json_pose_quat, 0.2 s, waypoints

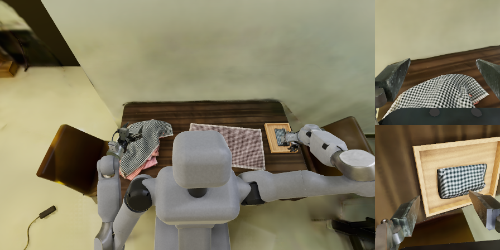R 345 -603 110, 30 -14 -95, 95 2 30, 70. L 423 329 234, 93 -26 -26, -28 -96 -1, 88. Camera -162 43 1214, 51 -2 -86, -2 -100 1
{"right": {"position": [0.345, -0.603, 0.110], "rotation": [0.156, 0.696, 0.699, 0.057], "gripper": 0.070}, "left": {"position": [0.423, 0.329, 0.234], "rotation": [0.081, 0.784, -0.114, 0.605], "gripper": 0.088}}

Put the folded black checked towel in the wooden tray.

{"done": true}
